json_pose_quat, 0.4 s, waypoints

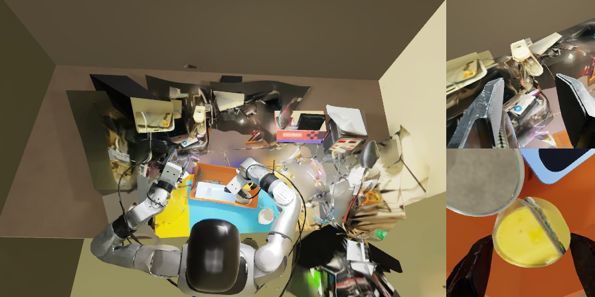R 320 -93 26, 1 -1 -100, 71 71 -1, 62. L 322 139 274, 95 -29 -11, -31 -92 -26, 40. Camera -12 -14 1113, 40 2 -92, 5 -100 0
{"right": {"position": [0.320, -0.093, 0.026], "rotation": [0.005, 0.383, 0.924, -0.005], "gripper": 0.062}, "left": {"position": [0.322, 0.139, 0.274], "rotation": [0.011, 0.718, -0.206, 0.665], "gripper": 0.040}}

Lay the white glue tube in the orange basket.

{"right": {"position": [0.319, -0.093, 0.024], "rotation": [0.004, 0.383, 0.924, -0.006], "gripper": 0.077}, "left": {"position": [0.338, 0.118, 0.270], "rotation": [-0.017, 0.743, -0.258, 0.617], "gripper": 0.039}}
